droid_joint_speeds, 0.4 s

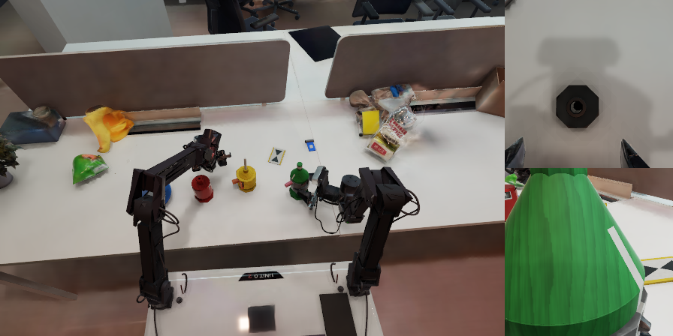R joints -2 111 25 72 -61 -14, 352 -173 69, 52 84 -14, 85 -52 0, 68. L joints -21 116 87 -33 -16 -27, 475 166 62, 49 8 -87, 16 -99 0, 60. Camera -153 14 913, 57 -2 -82, -6 -100 -2

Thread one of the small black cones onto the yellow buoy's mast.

[-0.01, 0.35, 0.02, 0.33, -0.01, 0.00, 0.70, 0.07, 0.30, 0.08, 0.23, 0.03, 0.07, 0.31]
